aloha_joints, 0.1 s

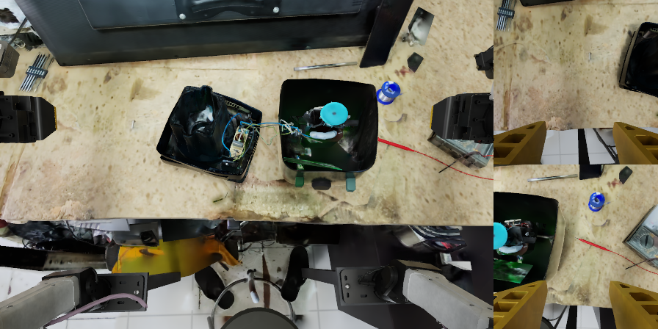R joints -9 73 93 -80 -5 -8, 271 -346 305, 51 2 -86, 2 -100 -1, 52. L joints 5 78 99 -85 5 7, 279 332 304, 44 -3 -90, -5 -100 1, 54. Camera 56 1 735, 31 -2 -95, -2 -100 1
[0.090, 1.362, 1.723, -1.480, 0.079, 0.125, 0.58, -0.160, 1.272, 1.628, -1.404, -0.093, -0.143, 0.55]

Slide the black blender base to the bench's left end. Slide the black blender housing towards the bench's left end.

[-0.171, 1.462, 1.796, -1.501, -0.003, -0.077, 0.57, -0.042, 1.160, 1.471, -1.314, -0.003, 0.014, 0.52]
